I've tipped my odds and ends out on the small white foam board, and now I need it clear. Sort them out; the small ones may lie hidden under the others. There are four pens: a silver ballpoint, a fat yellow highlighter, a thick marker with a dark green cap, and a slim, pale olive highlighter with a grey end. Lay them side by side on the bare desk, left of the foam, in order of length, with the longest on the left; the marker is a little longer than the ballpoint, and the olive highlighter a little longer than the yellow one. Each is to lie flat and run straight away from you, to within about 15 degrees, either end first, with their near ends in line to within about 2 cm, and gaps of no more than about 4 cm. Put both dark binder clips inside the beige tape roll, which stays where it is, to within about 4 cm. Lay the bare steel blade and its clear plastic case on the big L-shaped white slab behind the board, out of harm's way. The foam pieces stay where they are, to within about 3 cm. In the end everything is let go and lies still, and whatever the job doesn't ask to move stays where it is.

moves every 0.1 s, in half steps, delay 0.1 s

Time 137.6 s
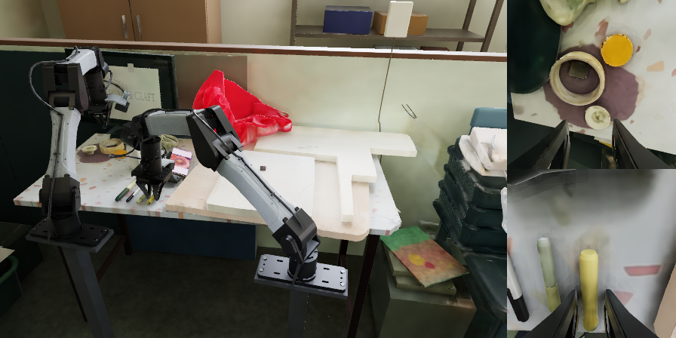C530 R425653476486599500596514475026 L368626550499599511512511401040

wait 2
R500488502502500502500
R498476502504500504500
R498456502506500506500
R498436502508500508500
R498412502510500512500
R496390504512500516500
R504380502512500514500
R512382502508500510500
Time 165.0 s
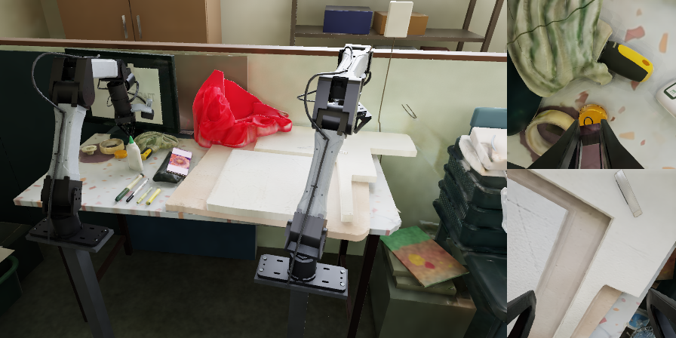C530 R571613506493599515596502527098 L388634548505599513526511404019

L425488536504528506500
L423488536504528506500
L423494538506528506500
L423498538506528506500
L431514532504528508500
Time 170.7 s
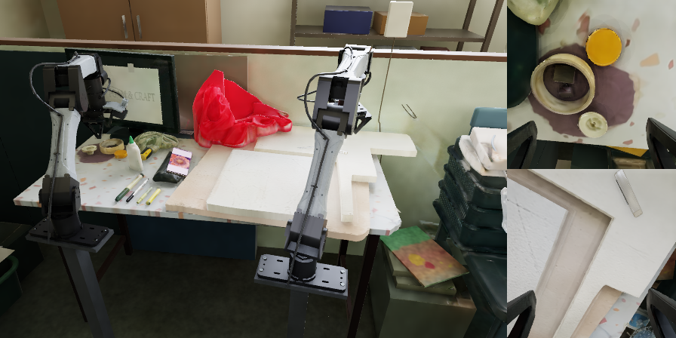C530 R571613506493599514596503527098 L366631548501600505502505400097

L514452508512498502500
L512454506512498502500
L512454508512500502500
L510460506510500502500
L506468502508500502500
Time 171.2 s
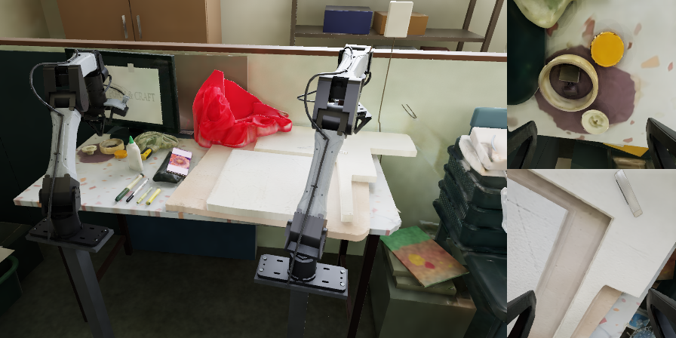C530 R571613506493599514596503527098 L368627549500600509503509400097

L500482500
L498494500
L498504498
L498506500
L498508500
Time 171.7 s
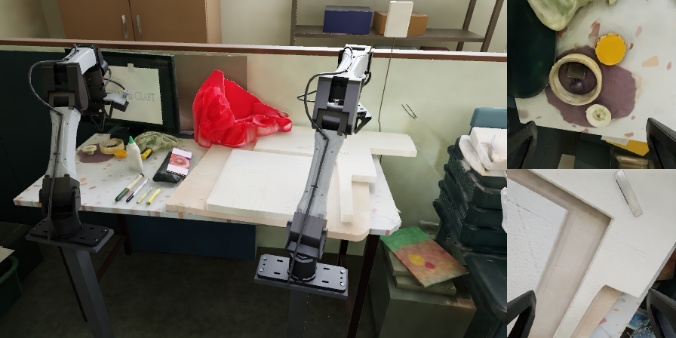C530 R571613506493599514596503527098 L368624549500599511503511401097

L498508500
L498508500
L500508498
L500506500
L500506498
L500506500
L500506500
L500506500
L500506500
L500506500
L500506500
L500506500
L500506500
L500506500
L500506500
L500506500
L500504500
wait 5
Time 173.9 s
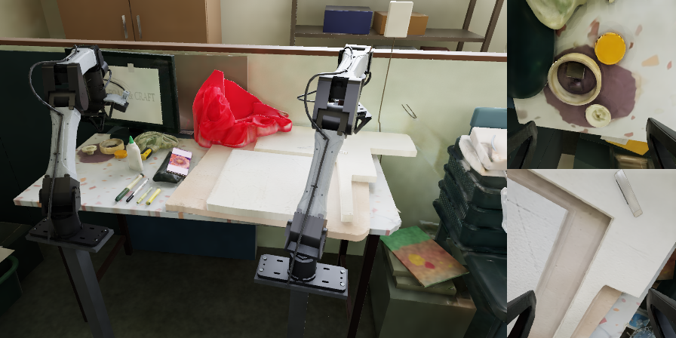C530 R571613506493599515596503527098 L368625549500599510503510401097

done
